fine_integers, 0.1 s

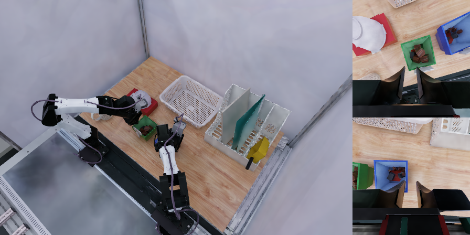R 270 -96 118, 70 6 -71, 12 -99 3, 31. L 234 165 146, 59 -17 -79, -32 -95 -4, 29. Camera -169 -454 1235, 43 35 -84, 63 -78 0
27049,-9619,11817,-28835,-1952,-11888,3093,23369,16505,14551,28644,-4941,9955,2860

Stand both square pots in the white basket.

27726,-8629,13315,-28252,-1536,-12528,2990,24907,17457,14763,28835,-2149,11523,2852
